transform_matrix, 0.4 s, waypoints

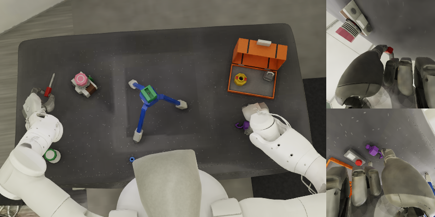R 350 -334 62, -17 -12 -98, -97 21 15, 51, tips -53 -67 198, -50 -127 197, -23 -77 97, -4 -81 91, 15 -88 82. L 553 446 52, 54 -26 -80, 42 91 -1, 15, tips -41 85 194, -40 109 194, -21 75 100, -1 76 94, 18 83 84. Camera 75 26 1538, 24 -2 -97, -10 -100 0
right matrix: -0.183 -0.967 -0.175 0.350 -0.971 0.206 -0.124 -0.334 0.156 0.147 -0.977 0.062; gripper: 0.051; thumb: -0.053 -0.067 0.198; index: -0.050 -0.127 0.197; middle: -0.023 -0.077 0.097; ring: -0.004 -0.081 0.091; little: 0.015 -0.088 0.082
left matrix: -0.731 0.419 0.538 0.553 0.332 0.908 -0.256 0.446 -0.596 -0.009 -0.803 0.052; gripper: 0.015; thumb: -0.041 0.085 0.194; index: -0.040 0.109 0.194; middle: -0.021 0.075 0.100; ring: -0.001 0.076 0.094; little: 0.018 0.083 0.084

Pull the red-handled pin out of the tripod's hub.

right matrix: -0.182 -0.968 -0.175 0.350 -0.971 0.206 -0.126 -0.334 0.158 0.147 -0.977 0.062; gripper: 0.053; index: -0.049 -0.126 0.197
left matrix: -0.727 0.406 0.554 0.557 0.337 0.913 -0.228 0.453 -0.598 0.021 -0.801 0.038; gripper: 0.000
